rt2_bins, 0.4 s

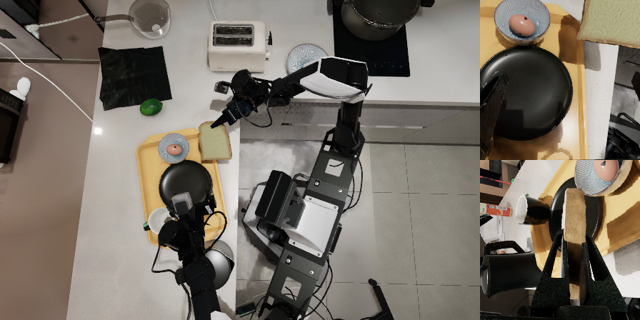R 416 -159 191, 57 69 -45, 6 -58 -81, 8. L 387 61 217, 45 -72 -53, -80 -59 12, 101. Camera 237 52 1011, 7 -16 -98, -92 -40 0

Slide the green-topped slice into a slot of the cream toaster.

0 135 93 146 98 108 132 238 116 163 137 131 119 151 0
